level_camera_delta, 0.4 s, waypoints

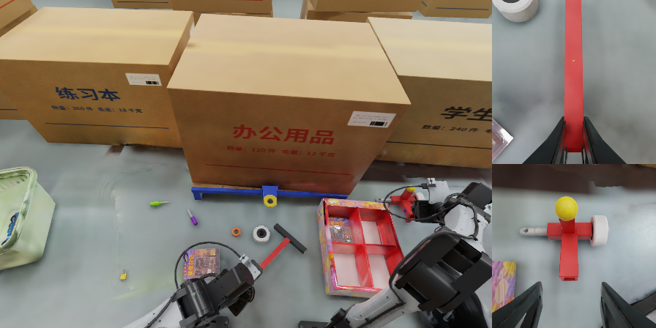R 600 735 392, 20 80 56, 98 -18 -9, 56. L -1 793 166, 39 85 34, 70 -4 -71, 16. Camera 863, 1 79 62, 100 -1 0

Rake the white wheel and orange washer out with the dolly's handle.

R505538501498500501501 L502492511512539495484
